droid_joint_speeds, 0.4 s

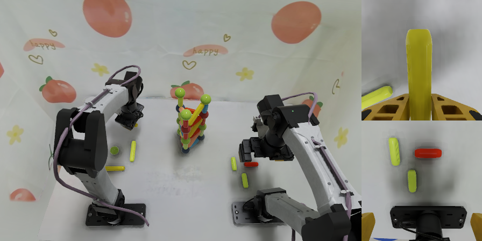R joints 6 62 57 -85 0 6, 143 -235 152, -1 0 -100, 1 -100 0, 93. L joints -9 101 71 -55 -9 -73, 333 221 74, 11 14 -98, 90 -44 4, 17. Camera -124 20 829, 52 0 -85, -1 -100 -1

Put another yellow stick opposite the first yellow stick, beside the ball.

[0.00, 0.00, 0.00, 0.00, 0.00, 0.00, 0.01, 0.24, 0.05, -0.14, -0.02, 0.00, -0.39, 0.88]
